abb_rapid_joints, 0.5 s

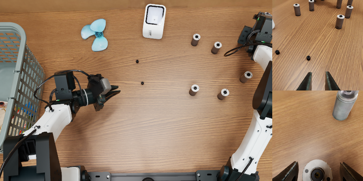R joints -16 133 91 0 4 5, 574 -432 51, 69 -28 -67, -38 -92 0, 47. L joints 5 89 36 -1 63 51, 311 124 126, 34 -87 -37, -93 -37 2, 13. Camera 33 29 902, 33 3 -94, -1 -100 -4
T_ROB_R: MoveAbsJ [-15.9,133.1,90.8,0.3,4.1,4.5], vmax, fine, tool0;
T_ROB_R: g_MoveTo 47.4;
T_ROB_L: MoveAbsJ [4.6,89.0,36.3,-0.9,62.6,51.3], vmax, fine, tool0;
T_ROB_L: g_MoveTo 13.1;

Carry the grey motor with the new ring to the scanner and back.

T_ROB_R: MoveAbsJ [-15.9,133.1,89.9,0.3,4.1,4.5], vmax, fine, tool0;
T_ROB_R: g_MoveTo 48.5;
T_ROB_L: g_MoveTo 12.8;
